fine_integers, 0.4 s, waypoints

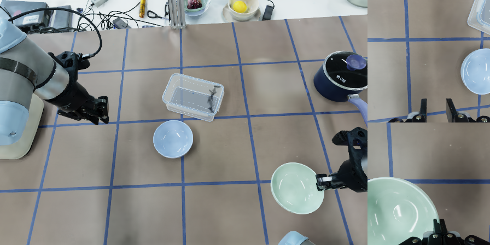R 270 -374 138, -1 17 -99, 0 -99 -17, 3. L 454 210 223, 0 -19 -98, 1 -98 19, 26. Camera 165 -38 793, 43 3 -90, -3 -100 -5
26958,-37446,13802,-29742,-19,115,254,45399,20959,22323,29502,115,0,2634

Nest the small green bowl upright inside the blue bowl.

27213,-37097,14474,-29753,-33,76,0,45420,20956,22312,29506,107,4,2631
